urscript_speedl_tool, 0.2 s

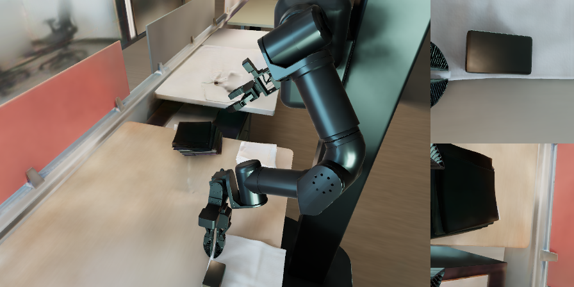R 49 634 1159, -81 58 11, 12 -2 99, 105. L -6 828 552, -9 94 -33, -96 0 28, 9. Camera 849, 0 59 81, 100 0 0

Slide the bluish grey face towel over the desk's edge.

speedl(in_tool([0.000, 0.000, 0.000, 0.00, 0.00, 0.00]), a=5) # right
rq_move(0) # right
speedl(in_tool([0.014, -0.138, 0.006, 0.00, 0.00, 0.00]), a=5) # left
rq_move(255) # left
